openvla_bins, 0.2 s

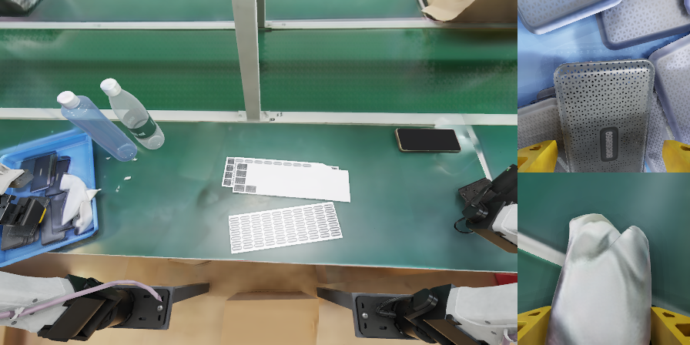R 583 74 575, 75 -2 66, 36 85 -39, 58. L -577 107 561, 3 41 91, 100 2 -5, 69. Camera 579, -2 -41 -91

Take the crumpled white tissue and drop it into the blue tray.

122 123 114 127 127 127 49 129 123 118 128 127 128 189
